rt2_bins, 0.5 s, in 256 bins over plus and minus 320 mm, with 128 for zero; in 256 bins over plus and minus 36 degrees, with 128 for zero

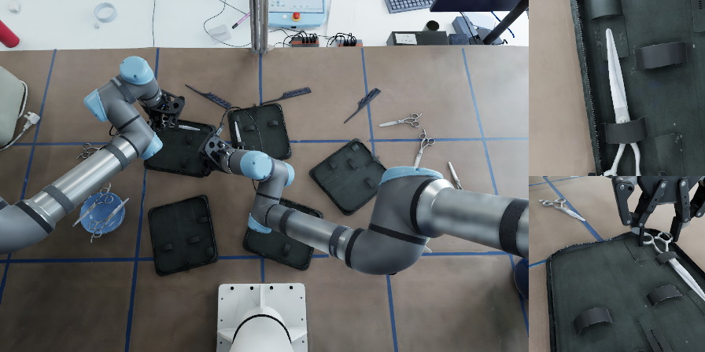R 538 195 18, 36 63 -69, 86 -51 -1, 0. L 675 337 14, 1 4 -100, -94 35 1, 56. Camera 149 1 1041, 29 -1 -96, -3 -100 1

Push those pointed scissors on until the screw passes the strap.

0 128 128 127 127 129 128 255 127 126 128 128 128 128 120
